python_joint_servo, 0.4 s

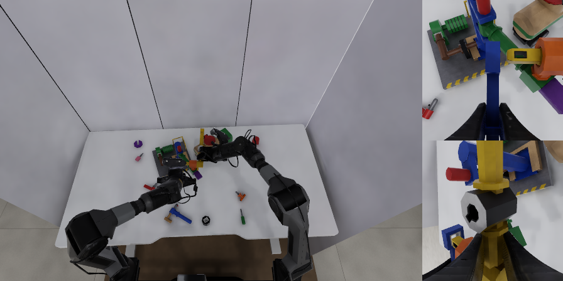R joints 27 116 -91 52 50 -6, 396 25 201, 15 74 -66, 12 -67 -73, 16. L joints -49 88 -57 46 45 -75, 317 115 182, 62 3 -78, 0 -100 -5, 11. Camera -105 -28 1071, 56 1 -83, 2 -100 -1
right.servo_j([0.465, 2.017, -1.594, 0.903, 0.866, -0.099])
right.gripper.move(0.016)
left.servo_j([-0.862, 1.532, -0.987, 0.807, 0.792, -1.318])
left.gripper.move(0.011)

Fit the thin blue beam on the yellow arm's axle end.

right.gripper.move(0.000)
left.servo_j([-0.878, 1.533, -0.989, 0.834, 0.777, -1.350])
left.gripper.move(0.000)
